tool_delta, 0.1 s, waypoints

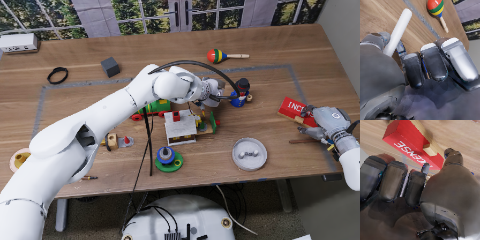R 426 812 465, -15 91 38, -28 33 -90, 37, tips -48 -145 227, -43 -192 228, -17 -148 123, 4 -150 118, 19 -160 112. L 69 796 570, -31 61 73, 95 16 26, 11, tips -63 150 220, -64 170 221, -34 144 125, -13 145 122, 3 153 113. Camera 879, 0 86 50, 100 0 0

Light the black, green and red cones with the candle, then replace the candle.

R500500500500500500503t500499500i500501500 L488502494500501507489i500499500l500500500
